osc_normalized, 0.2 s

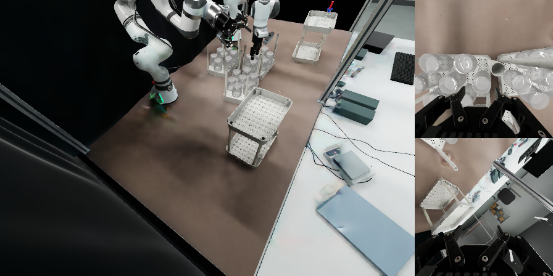R 502 -346 458, 92 -10 -37, 33 71 63, 88. L 422 57 153, 0 0 -100, -2 -100 0, 79. Camera 854 -1148 861, -37 44 -82, 83 56 -7

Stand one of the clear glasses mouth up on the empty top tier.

[-0.037, 0.106, -0.013, -0.362, -0.040, 0.179, -1.00, 0.001, -0.001, -0.141, 0.000, 0.000, 0.000, -0.80]
